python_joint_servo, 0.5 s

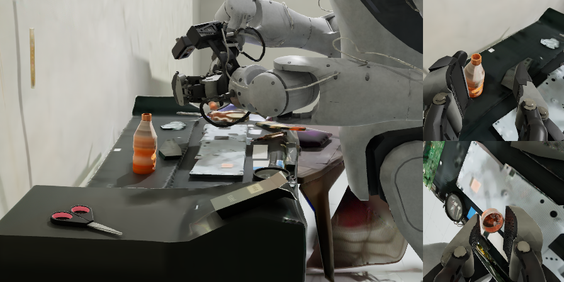R joints -78 -58 71 -115 -23 2 75, 333 -74 168, 13 71 -69, 49 -65 -58, 23. L joints 114 -80 -91 -124 75 -35 -10, 359 122 245, 77 -63 -13, -63 -78 8, 43. Camera 165 1321 511, 12 -95 -30, -99 -12 0
right.servo_j([-1.355, -1.007, 1.248, -2.001, -0.394, 0.043, 1.314])
right.gripper.move(0.023)
left.servo_j([1.986, -1.401, -1.588, -2.156, 1.315, -0.604, -0.166])
left.gripper.move(0.043)

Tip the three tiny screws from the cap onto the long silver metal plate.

right.servo_j([-1.292, -0.988, 1.244, -1.840, -0.026, 0.048, 1.280])
right.gripper.move(0.013)
left.servo_j([1.983, -1.327, -1.478, -2.023, 1.465, -0.679, 0.211])
left.gripper.move(0.042)
